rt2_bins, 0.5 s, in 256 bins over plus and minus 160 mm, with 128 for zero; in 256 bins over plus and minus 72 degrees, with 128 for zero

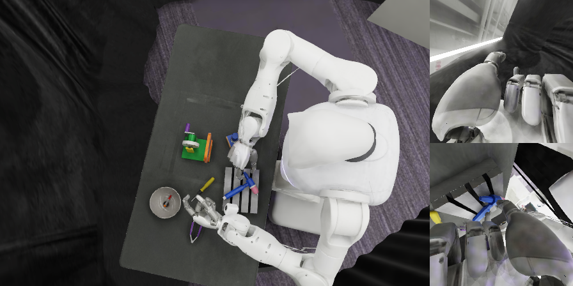R 279 85 100, -30 41 -86, -80 -60 -1, 29, tips -51 -70 198, -49 -107 196, -28 -72 101, -7 -73 95, 13 -82 86. L 476 218 239, 46 -74 49, 77 7 -63, 37, tips -50 67 196, -48 114 196, -26 75 101, -7 77 96, 12 80 85. Camera 393 244 1402, 3 -20 -98, -99 -14 0

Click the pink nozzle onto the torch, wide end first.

0 134 85 168 128 128 128 168 128 128 128 128 128 128 128 128 128 128 128 128 128 128 128 128 128 128 128 128 128 147 128 128 128 128 128 128 128 128 128 128 128 128 128 128 128
